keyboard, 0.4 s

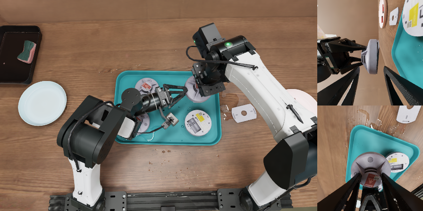R 135 654 297, -8 99 11, 31 13 -94, 46. L 74 680 284, 94 0 34, -5 99 13, 52. Camera 809, -1 94 33, 100 1 0

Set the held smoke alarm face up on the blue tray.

R> a22 f8 w24 k4 q1 l3 x45 L> a87 r39 s26 z3
